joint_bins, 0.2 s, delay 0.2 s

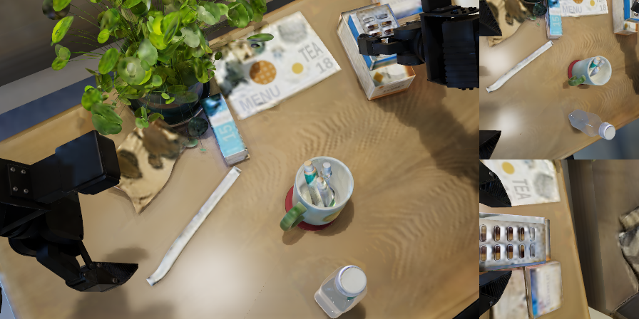R joints 89 -113 -47 -99 -116 -7 -32, 523 -420 97, 63 -14 -76, -21 -98 0, 79. L joints -51 52 -55 -122 7 44 -77, 381 96 238, -11 -49 -86, -97 24 -1, 108. Camera 161 68 882, 33 -18 -92, -48 -88 0

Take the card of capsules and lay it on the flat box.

123 133 128 122 129 133 125 218 128 128 128 128 128 128 128 254
